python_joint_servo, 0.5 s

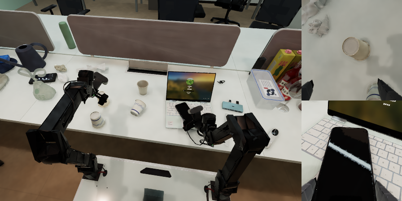R joints 15 99 26 45 -14 -9, 372 -173 23, 76 43 -50, 50 -87 2, 81. L joints 7 74 64 -40 -8 32, 346 373 186, 61 21 -76, -22 -88 -42, 86. Camera -195 -12 810, 65 9 -76, 14 -99 0
right.servo_j([0.258, 1.731, 0.445, 0.784, -0.242, -0.155])
right.gripper.move(0.081)
left.servo_j([0.121, 1.285, 1.124, -0.705, -0.136, 0.552])
left.gripper.move(0.086)

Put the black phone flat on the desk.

right.servo_j([0.258, 1.541, 0.493, 0.542, -0.246, -0.148])
right.gripper.move(0.069)
left.servo_j([0.183, 1.232, 1.032, -0.466, -0.048, 0.316])
left.gripper.move(0.087)
